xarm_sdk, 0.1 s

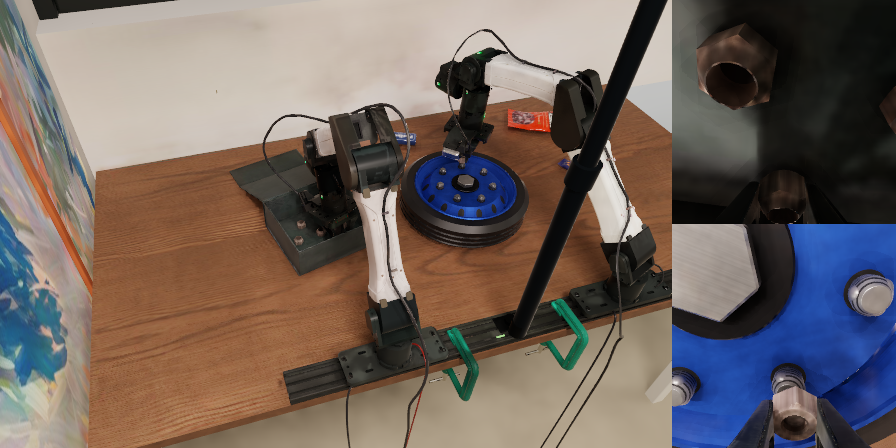R 428 -93 107, 0 0 -100, 72 69 0, 20. L 325 254 22, -23 -7 -97, 38 -92 -2, 20. Camera -487 511 912, 68 -21 -70, -29 -96 0
right.set_servo_cartesian([427.5, -93.1, 106.7, -179.8, 0.0, 133.9])
right.set_gripper_position(175)
left.set_servo_cartesian([324.7, 253.6, 22.0, -178.8, 13.7, 22.7])
left.set_gripper_position(177)

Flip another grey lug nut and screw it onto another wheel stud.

right.set_servo_cartesian([419.5, -95.7, 94.5, -178.7, -0.9, 123.4])
right.set_gripper_position(113)
left.set_servo_cartesian([334.9, 254.5, 95.6, -182.3, 4.1, 22.2])
left.set_gripper_position(120)
